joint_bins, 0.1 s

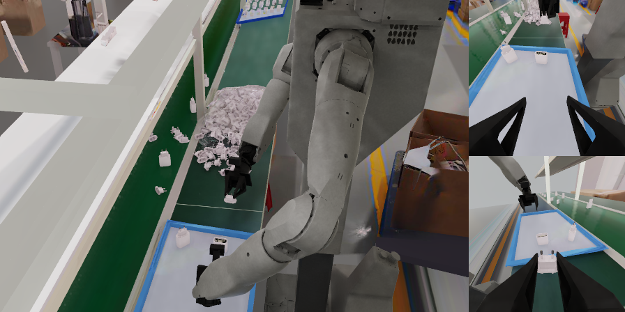R joints -26 -50 90 90 -40 31 16, 331 -32 129, 22 96 -19, 97 -24 -8, 31. L joints 21 70 -76 -82 30 -35 42, 320 336 113, 1 -84 -54, -100 0 -2, 69. Torso joints -115. Base. Head 0 60. Camera 130 1456 1328, 10 -82 -56, -99 -12 0

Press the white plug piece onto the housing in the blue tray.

131 134 125 122 135 135 133 44 128 128 128 128 128 128 128 198 128 128 128 128 128 128
